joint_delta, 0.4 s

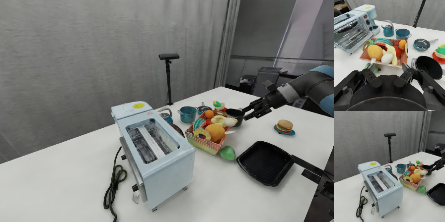R joints -222 -69 130 -165 -46 -63, 564 -95 176, 59 41 -70, 48 -87 -10, 85. Camera 355 505 507, 71 -49 -50, -58 -81 -3

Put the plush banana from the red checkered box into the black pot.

R507547487466516486500
